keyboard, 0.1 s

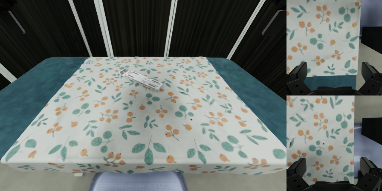R 238 53 177, -1 100 -2, -4 -2 -100, 85. L -261 54 200, 2 100 -2, -1 -2 -100, 85. Camera 361, 0 71 71, 100 0 0

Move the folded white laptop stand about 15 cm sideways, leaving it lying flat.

L> d8 f8 w21 e3
